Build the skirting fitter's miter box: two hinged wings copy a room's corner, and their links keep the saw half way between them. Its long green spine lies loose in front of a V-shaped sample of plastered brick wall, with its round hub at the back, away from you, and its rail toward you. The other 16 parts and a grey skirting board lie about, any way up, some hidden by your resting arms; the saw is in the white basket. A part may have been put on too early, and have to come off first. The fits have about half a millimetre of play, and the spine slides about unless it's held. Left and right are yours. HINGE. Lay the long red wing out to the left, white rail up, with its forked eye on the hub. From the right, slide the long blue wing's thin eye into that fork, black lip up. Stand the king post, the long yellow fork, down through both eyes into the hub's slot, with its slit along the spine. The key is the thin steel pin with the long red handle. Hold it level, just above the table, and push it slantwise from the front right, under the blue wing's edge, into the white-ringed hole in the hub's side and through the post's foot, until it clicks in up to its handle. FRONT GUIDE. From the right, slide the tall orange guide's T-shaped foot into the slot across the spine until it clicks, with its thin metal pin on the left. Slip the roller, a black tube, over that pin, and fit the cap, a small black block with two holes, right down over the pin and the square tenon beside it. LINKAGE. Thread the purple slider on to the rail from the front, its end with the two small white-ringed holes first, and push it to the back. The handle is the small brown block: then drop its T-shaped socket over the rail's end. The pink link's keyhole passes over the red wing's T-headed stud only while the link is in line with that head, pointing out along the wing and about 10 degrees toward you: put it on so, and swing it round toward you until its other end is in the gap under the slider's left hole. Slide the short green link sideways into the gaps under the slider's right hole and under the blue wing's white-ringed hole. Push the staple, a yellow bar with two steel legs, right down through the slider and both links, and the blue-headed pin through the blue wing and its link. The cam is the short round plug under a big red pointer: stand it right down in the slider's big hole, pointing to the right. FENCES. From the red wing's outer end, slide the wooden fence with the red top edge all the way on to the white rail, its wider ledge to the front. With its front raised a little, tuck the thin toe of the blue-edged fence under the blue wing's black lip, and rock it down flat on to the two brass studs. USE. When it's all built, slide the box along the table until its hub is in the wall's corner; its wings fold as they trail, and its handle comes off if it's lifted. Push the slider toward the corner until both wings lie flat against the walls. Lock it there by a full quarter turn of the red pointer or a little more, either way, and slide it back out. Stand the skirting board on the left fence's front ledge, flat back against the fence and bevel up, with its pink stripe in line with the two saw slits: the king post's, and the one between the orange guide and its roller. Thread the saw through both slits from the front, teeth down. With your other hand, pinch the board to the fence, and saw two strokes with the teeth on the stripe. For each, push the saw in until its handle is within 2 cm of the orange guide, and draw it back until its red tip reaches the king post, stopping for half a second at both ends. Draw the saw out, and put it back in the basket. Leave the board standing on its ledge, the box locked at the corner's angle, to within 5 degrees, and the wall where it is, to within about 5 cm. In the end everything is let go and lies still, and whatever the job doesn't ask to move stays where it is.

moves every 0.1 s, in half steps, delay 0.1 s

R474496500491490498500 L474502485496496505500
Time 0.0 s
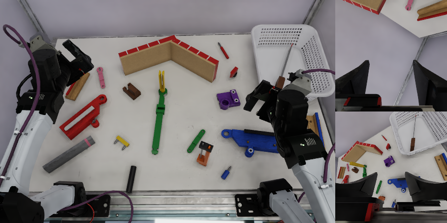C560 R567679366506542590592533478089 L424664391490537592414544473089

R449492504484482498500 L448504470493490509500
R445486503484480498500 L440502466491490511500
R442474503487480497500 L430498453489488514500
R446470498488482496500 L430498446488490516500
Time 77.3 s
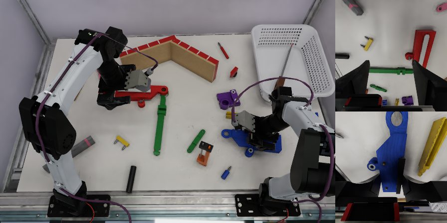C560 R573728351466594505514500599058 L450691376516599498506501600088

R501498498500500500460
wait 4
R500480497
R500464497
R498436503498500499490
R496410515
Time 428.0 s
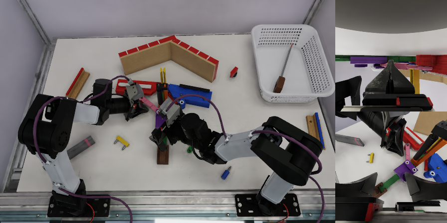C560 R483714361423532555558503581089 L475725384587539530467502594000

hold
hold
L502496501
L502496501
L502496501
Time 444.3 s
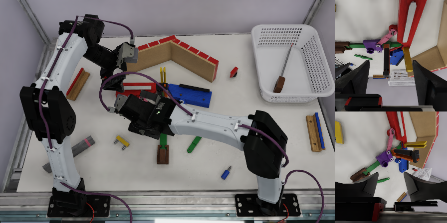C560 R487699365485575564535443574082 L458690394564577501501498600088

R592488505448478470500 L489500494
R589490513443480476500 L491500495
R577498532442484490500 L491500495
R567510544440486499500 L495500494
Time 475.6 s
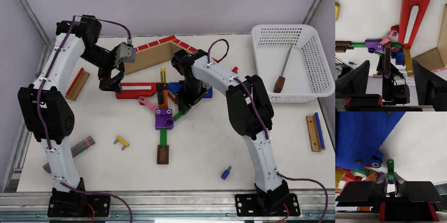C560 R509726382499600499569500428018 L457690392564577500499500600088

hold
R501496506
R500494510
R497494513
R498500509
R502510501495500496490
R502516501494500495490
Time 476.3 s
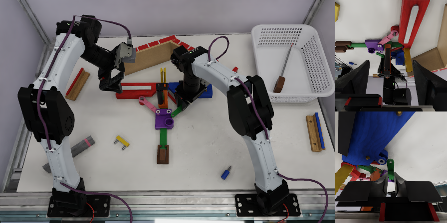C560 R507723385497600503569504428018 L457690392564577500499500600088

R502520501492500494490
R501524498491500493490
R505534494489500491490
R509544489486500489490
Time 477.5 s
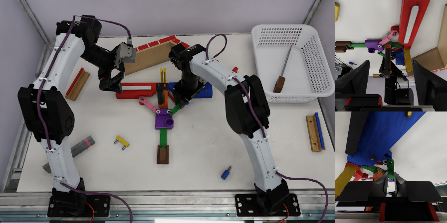C560 R506723387497600503570504428018 L457690392564577500499500600088

R506516492494500495490
R506516492494500495490
R506516492495500496490
R506516492
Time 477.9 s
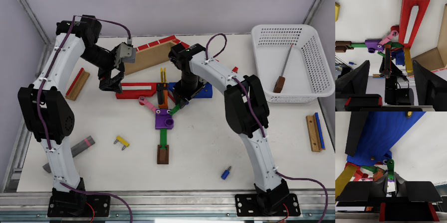C560 R506723387498600502570503428018 L457690392564577500499500600088

R506516492
R506516492
R506516492
R506516492
R506516492
R502514497494502498490
R497516500494504498490
R497516500494504498490
R494514505
R491516508
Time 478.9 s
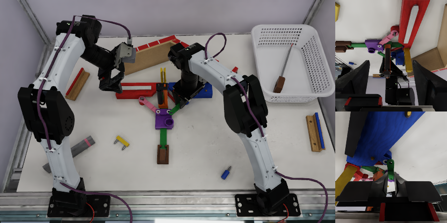C560 R506723387499600501569501428018 L457690392564577500499500600088

R486516512
R483516515
R483516515
R485516513
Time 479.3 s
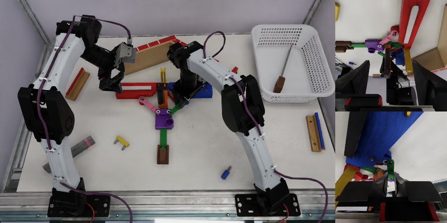C560 R506723387501600498568498427018 L457690392564577500499500600088

R485516513
R485516513504500505490
R485516513504500505490
R485516513504500505490
R485516513504500505490
R485516513504500505490
R485516513504500505490
R485516513504500505490
R485516513504500505490
R485516513504500505490
R485516513504500505490
R491504508504500505490
R496494502502500507490
R498492499502500507490
R500490497504500508490
R505490494504500508490
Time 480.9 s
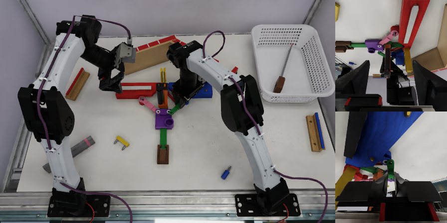C560 R506723387501600497568497427018 L457690392564577500499500600088

R509490489502500507490
R510488487
R513490483
R519490479
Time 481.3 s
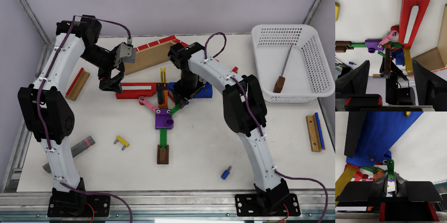C560 R506723387499600500568500427018 L457690392564577500499500600088

R519490479
R519494479
R517496481
R517496481
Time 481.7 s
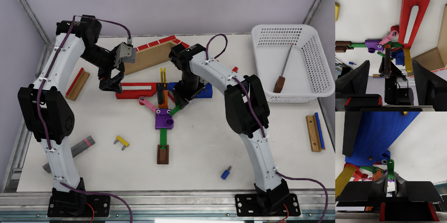C560 R506723386498600501568502427018 L457690392564577500499500600088

R516496482
R516496482494500498490
R516496482494500498490
R516496482494500498490
R516496482494500498490
R516496482494500498490
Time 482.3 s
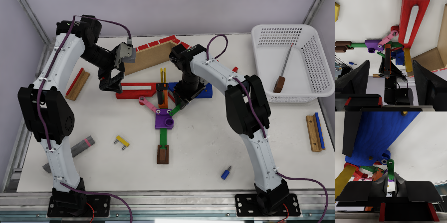C560 R506723386497600502568503427018 L457690392564577500499500600088

R516496482494500498490
R516496482494500498490
R515496484494500498490
R515496484494500498490
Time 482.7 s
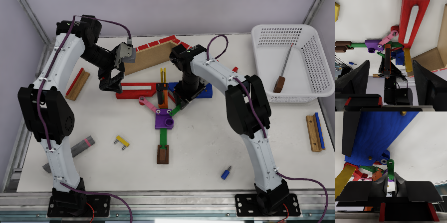C560 R506723386497600502568503427018 L457690392564577500499500600088

R515496484494500498490
R515496484494500498490
R514496485494500498490
R513496487
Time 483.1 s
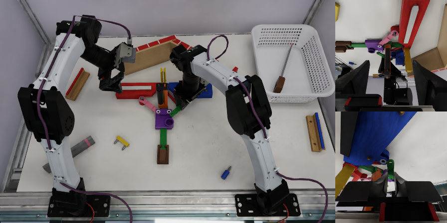C560 R506723385497600501568503427018 L457690392564577500499500600088

R511496486
R511496486
R510496487
R510496487
R509496489
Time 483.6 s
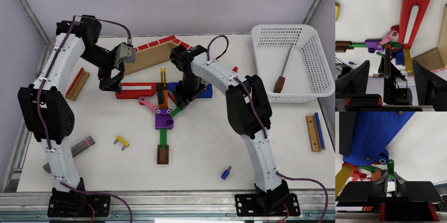C560 R507723385497600501568503427018 L457690392564577500499500600088

R509496489
R505494496
R492486517506498505490
R486484525511500509490
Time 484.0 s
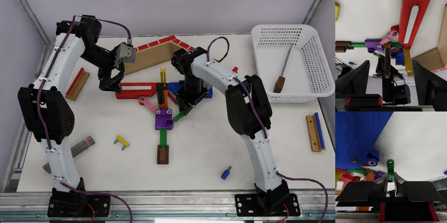C560 R510724380502600494568494427018 L457690392564577500499500600088

R485484526511500509490
R485484526511500509490
R486486525511500509490
R486488522509500507490
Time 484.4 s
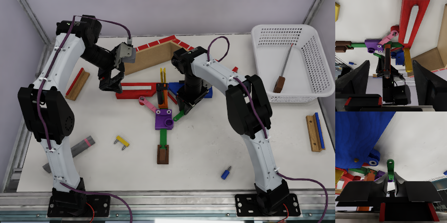C560 R509724381501600495569496428018 L457690392564577500499500600088

R490492513506500505490
R492492507
R496494502
R498496499
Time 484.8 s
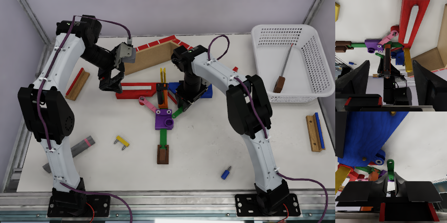C560 R508723384499600498569500427018 L457690392564577500499500600088

R500496497
R498496496
R500496497
R500496497
R500498497
R500502497501498498490
R500504497
R500508497
R501512498502498497490
R503516500
R505518496
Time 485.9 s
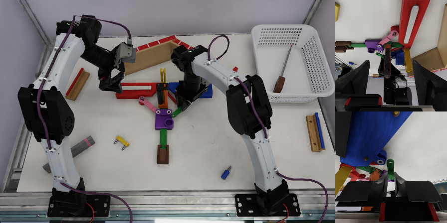C560 R508723384498600500569501427018 L457690392564577500499500600088

R506520495
R508522493499500494490
R508522493
R508522493
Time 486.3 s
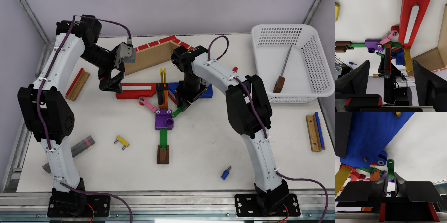C560 R508724384498600500569502428018 L457690392564577500499500600088

R508520493
R506516495
R506514495
R506514495
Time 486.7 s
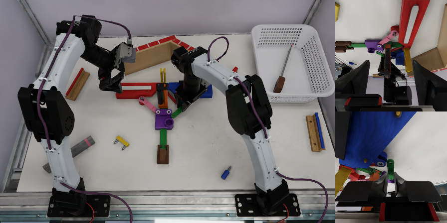C560 R508725384498600500569502428018 L457690392564577500499500600088

R506514495
R505510494
R504506495
hold
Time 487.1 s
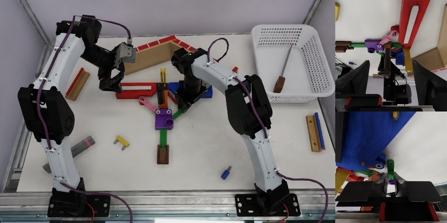C560 R508726384499600500569500428018 L457690392564577500499500600088

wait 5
R500500500
R500502500
R499502502
R496502502
R495502504
R492502507
R491502508
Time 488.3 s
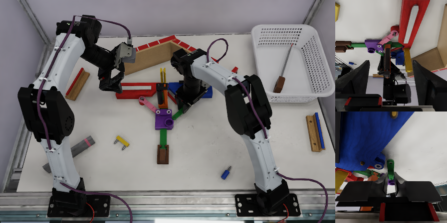C560 R508727384500600500569500428018 L457690392564577500499500600088

R490502510
R489502511
R487504510
R489508507
R493512502494500498490
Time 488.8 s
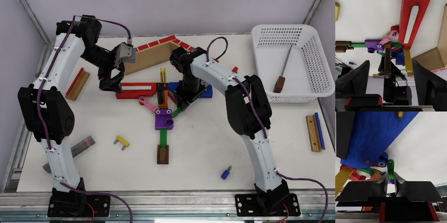C560 R507725385499600502569502428018 L457690392564577500499500600088

R492512504
R493512502
R493512502
R493512502
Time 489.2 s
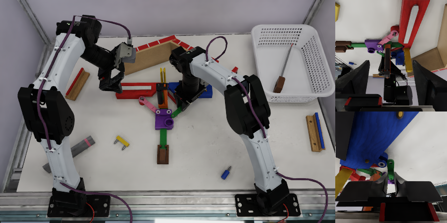C560 R507725385500600501569501428018 L457690392564577500499500600088

R493512502
R492510504
R496508502
R496508502
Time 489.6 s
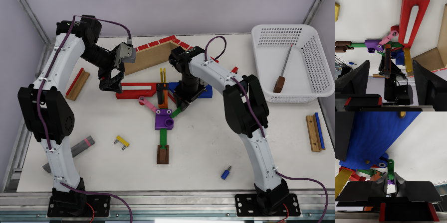C560 R507726385501600500569500428018 L457690392564577500499500600088

R496508502
R496508502
R497506500
R497506500
R498506499
R500506500
R501506498
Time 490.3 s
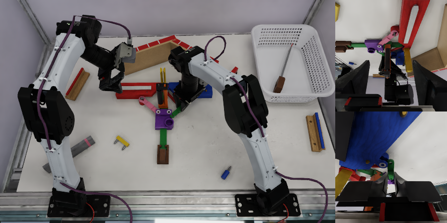C560 R507726385500600500569500428018 L457690392564577500499500600088

R501506498
R501506498
R501506498
R501506498
R501506498
R501506498
R499504502
R495502506499498502490
R494502508
R491502511
R490500513
R488500516
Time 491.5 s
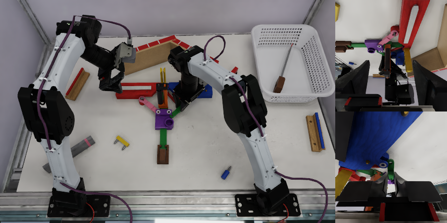C560 R506726385500600498569498428018 L457690392564577500499500600088

R487500517
R485500519502500504490
R485500519
R485500519504500505490
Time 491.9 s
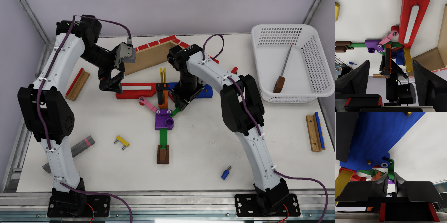C560 R506726386501600497569497428018 L457690392564577500499500600088

R487500517504500505490
R488500516504500505490
R488500516504500505490
R488500516504500505490
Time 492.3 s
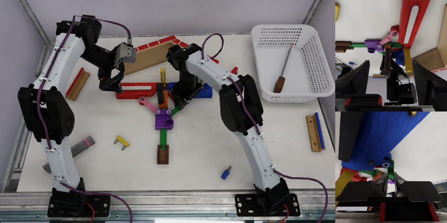C560 R505726387501600497569497428018 L457690392564577500499500600088

R488500516504500505490
R489500514504500505490
R488500516505500506490
R488500516505500506490
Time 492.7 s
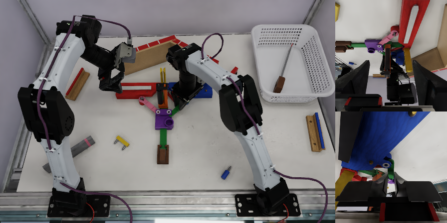C560 R505726387501600496569496428018 L457690392564577500499500600088

R489500514505500506490
R489500514505500506490
R489500514505500506490
R489500514505500506490
R489500514505500506490
R489500514505500506490
R489500514505500506490
R490500513505500506490
R493498512505500506490
R493498512505500506490
R493498512504500505490
R493498512504500505490
R493496512504500505490
R493496512504500505490
R493496512504500505490
R493496512505500504490
R493496512505500504490
R493496512505500504490
R493496512
R494498511
R495498509
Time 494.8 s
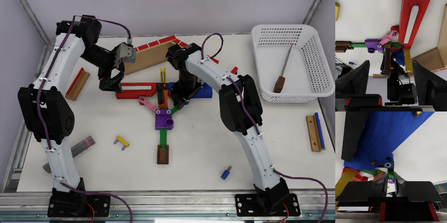C560 R504726388500600498569499428018 L457690392564577500499500600088

R499498504
R502498504
R504496501
R504498501
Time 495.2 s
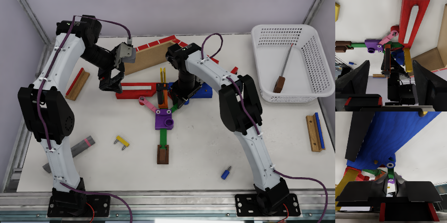C560 R503726388499600499569500428018 L457690392564577500499500600088

R504498501
R504498501
R503498500
R503498500
R503498500
R503498500
hold
R503498500500500500514
R503498500500500500513
R503498500500500500513
R506494492
R508490486
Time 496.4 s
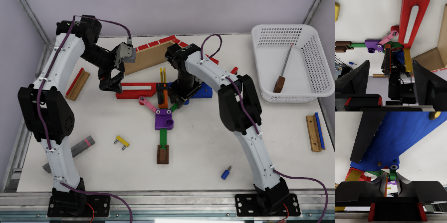C560 R502727390497600501569503428030 L457690392564577500499500600088

R508490486
R508490486
R510480490 L500478480495494506500
R512472494 L501456460490486513500
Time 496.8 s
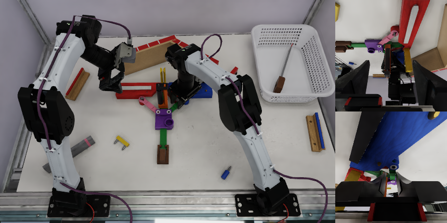C560 R503727390498600500569502428030 L457690392564577500499500600088

R510470497 L500454457490486513500
R508454506 L498436440490478520500
R511446511 L498424425492470524500
R517422518 L494428417491462531500
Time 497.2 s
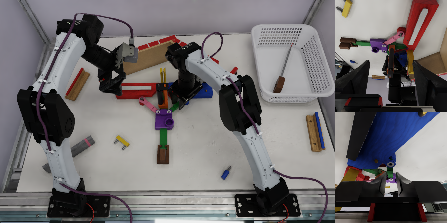C560 R503724389499600499569500428030 L457687387559581499492507599088

R524412518 L493438414491456531500
R528410506502500501500 L489464426490454530500
R530418490502500501500 L483488437488452529500
R530428478500498503500 L484500452489456524500
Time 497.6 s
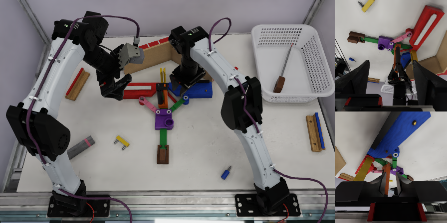C560 R505710394495600504569506428030 L458677376549587506476507597088

R525410474511498509540 L485506461493456522500
R521384476522498517540 L489502469500458520500
R521368473530500520540 L491502473504460518500
R509392489527500521520 L494496485507468513500
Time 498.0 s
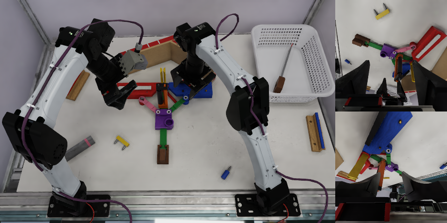C560 R510701389495600504569506428071 L457679368538592507459511590088

R507412485524486524515 L494512488506464515500
R507432478520474526505 L497530488504458518500
R504456478514476521500 L496528492503464515500
R499450482517470523500 L500542497503466515500
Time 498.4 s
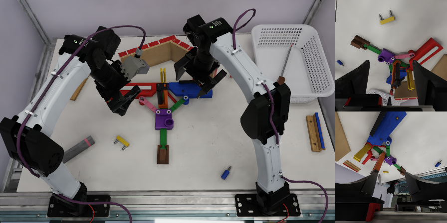C560 R513690384488599512571517432088 L457682364529595509445509583088

R491452485519466525500 L499556504505466516500
R492464484514464524500 L498564503504466518500
R495468484513462523500 L499570504501470518500
R494468485514462524500 L503572510502474517500
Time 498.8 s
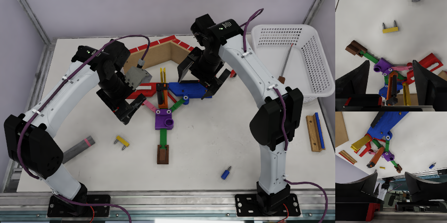C560 R514686380480597513579524443088 L457692361520598508434507575088

R492468484516460522500 L500582510499478517500
R491468483517458523500 L496594505497480518500
R491468485519456525500 L497600500495482519500
R493472487516460525500 L496590499497484518500
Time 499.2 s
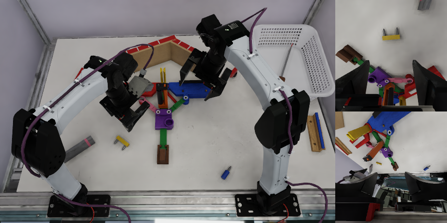C560 R515685377472595511585530457088 L456704359512599504427506569088

R494474485518456526500 L495584496497484518500
R492474484521450529500 L492582494498484519500
R492474481522444530500 L492562497502488514500
R491472483526442532500 L493538502504492511500
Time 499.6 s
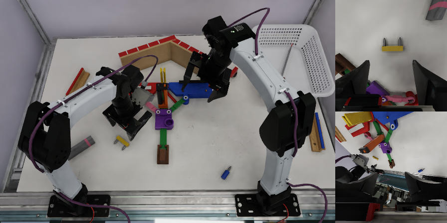C560 R517684374464593508589537475088 L455716356504600499423504564088

R491472485529442535500 L497516510508496506500
R491476485529442535500 L499508512506496505500
R489474489530442536500 L497506508505498506500
R487474490532442537500 L495506506505498506500
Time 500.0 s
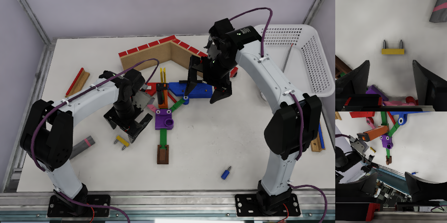C560 R518684371453588503588547499088 L456719356503600499422503562088

R486474492533444538500 L496506505504498505500
R489474491535444540500 L496506502
R488472493539446541500 L496506499
R486472495541446542500 L497504498
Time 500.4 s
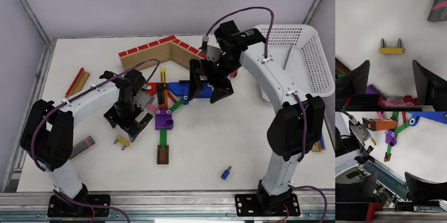C560 R519684369443582499580555524088 L455719357502600501421500562088

R485474496541448542500
R484472498543450543500
R484474501543452546500
R484474501544452544500
